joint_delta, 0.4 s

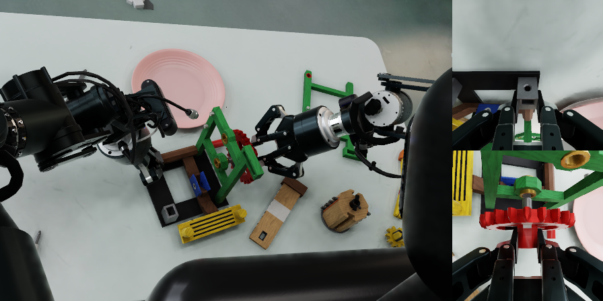R joints 83 -33 -26 78 43 7 -27, 375 -118 91, 12 55 -83, 93 24 29, 23. L joints -72 14 19 -62 108 -15 -21, 396 50 31, 14 -48 -86, 96 26 1, 25. Camera 3 203 857, 42 -30 -85, -15 -95 27

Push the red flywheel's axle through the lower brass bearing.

R503513504515505479512483 L500500500500500500500484
